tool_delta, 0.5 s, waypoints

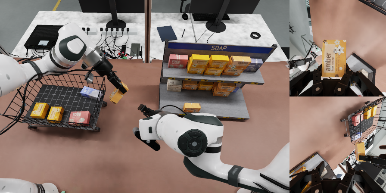R 14 647 326, -31 74 60, -74 -58 34, 68. L -103 663 465, 59 74 -33, -25 55 79, 63. Camera 1011, 0 84 54, 100 0 0

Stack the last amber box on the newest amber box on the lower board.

R504541513492492489501 L464484542507491483460
